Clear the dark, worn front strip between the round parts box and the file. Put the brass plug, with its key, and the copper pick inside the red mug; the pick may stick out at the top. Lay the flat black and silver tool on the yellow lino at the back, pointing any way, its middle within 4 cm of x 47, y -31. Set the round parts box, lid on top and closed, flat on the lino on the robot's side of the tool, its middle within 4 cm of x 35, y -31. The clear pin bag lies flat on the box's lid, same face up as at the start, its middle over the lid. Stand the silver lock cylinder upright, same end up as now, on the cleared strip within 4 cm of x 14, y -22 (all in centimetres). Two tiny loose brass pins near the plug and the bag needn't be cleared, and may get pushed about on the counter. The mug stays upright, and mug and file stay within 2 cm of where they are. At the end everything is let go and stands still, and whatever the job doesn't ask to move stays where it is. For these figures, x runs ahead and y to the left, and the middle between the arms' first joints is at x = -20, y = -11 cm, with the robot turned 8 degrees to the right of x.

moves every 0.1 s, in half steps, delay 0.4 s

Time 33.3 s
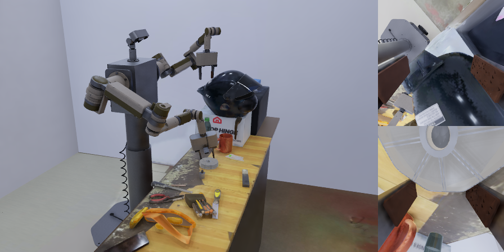C520 R525712694518595525402520495066 L529617811498600500590501544084

R511500472
R511500472499498498500
R511500472
R511500472
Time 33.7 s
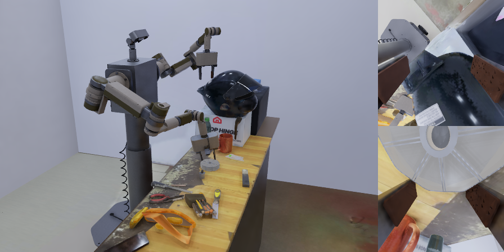C520 R526712690518595525402520494066 L529617811498600500590501544084

R510500477
R510500477
R512500474
R514500474
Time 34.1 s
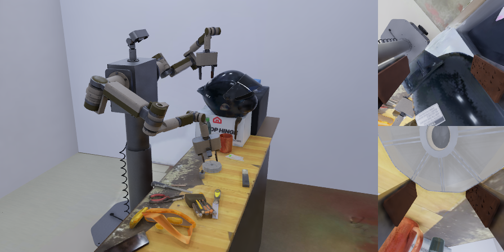C520 R529712683519595525402521493066 L529617811498600500590501544084

R514500474
R514498474500498500500
R514498474
R514500474
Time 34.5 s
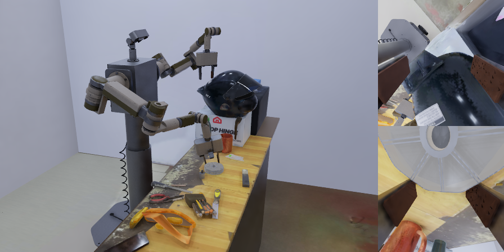C520 R531712678519595525402521493066 L529617811498600500590501544084

R510500477
R510500477
R514500475
R516500475
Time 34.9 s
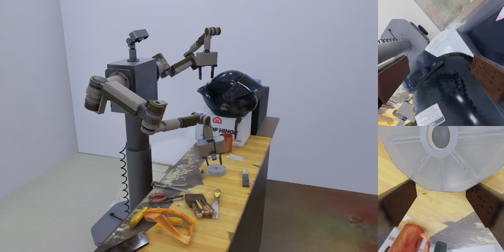C520 R533712674518595525402521492066 L529617811498600500590501544084

R516500475
R515500477
R515500477
R516498475500498500500
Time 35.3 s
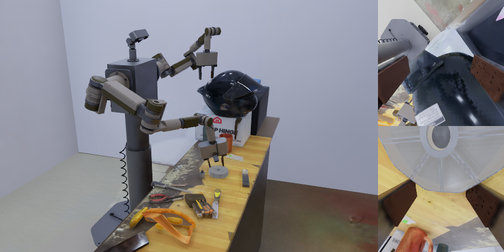C520 R537712668518595525402521492066 L529617811498600500590501544084

R513498478
R501456497
R493414515501498502500
R469412492501482504460
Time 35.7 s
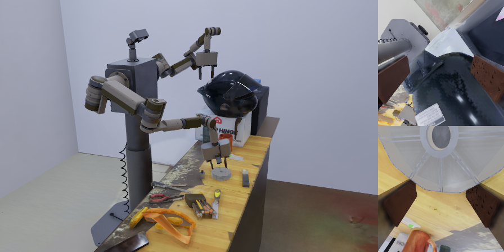C520 R539712664518595525403521492066 L529617811498600500590501544084

R445426463503470507460
R440432450504468509479
R440432448503468507494
R438434449501470508500
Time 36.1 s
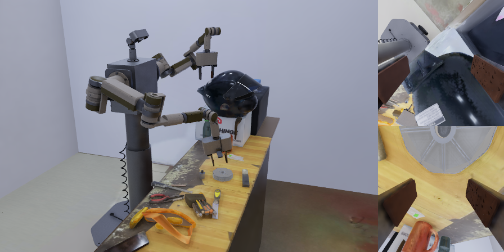C520 R537699663514595527403519485046 L529617811498600500590501544084

R438434449502470510500
R470462471502482506500
R497490493
hold
